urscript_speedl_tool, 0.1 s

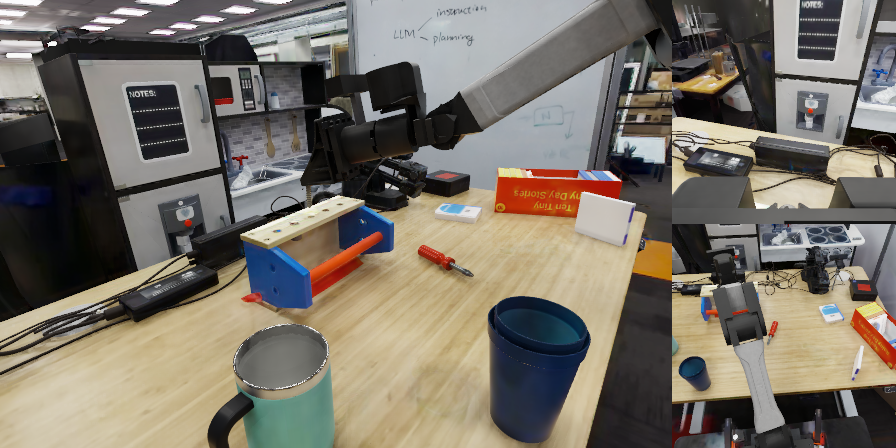R -53 154 612, -87 21 45, 46 0 89, 15. Camera 342, -2 36 93, 100 5 0

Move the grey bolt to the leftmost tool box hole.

speedl(in_tool([-0.001, -0.106, 0.017, 0.15, -0.18, -0.02]), a=5)
rq_move(255)
